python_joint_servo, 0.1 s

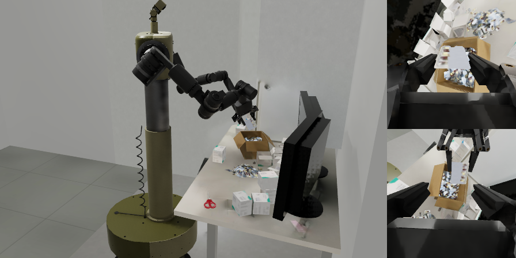R joints -43 68 43 -82 69 65 -69, 572 -70 258, 26 64 -73, 90 11 42, 76. L joints -115 -97 139 -87 -13 67 37, 614 30 207, 42 -50 -76, -90 -13 -41, 57. Torso joints 281. Base. Camera 174 -1943 888, 5 94 -34, 100 -5 0
right.servo_j([-0.747, 1.179, 0.751, -1.426, 1.197, 1.130, -1.203])
right.gripper.move(0.076)
left.servo_j([-2.002, -1.689, 2.429, -1.514, -0.233, 1.165, 0.639])
left.gripper.move(0.057)
torso.move(0.281)
base.move(0.000, 0.000, 0.000)

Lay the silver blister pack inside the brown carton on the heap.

right.servo_j([-0.749, 1.154, 0.751, -1.458, 1.204, 1.143, -1.193])
right.gripper.move(0.078)
left.gripper.move(0.051)
base.move(0.000, 0.000, -0.003)
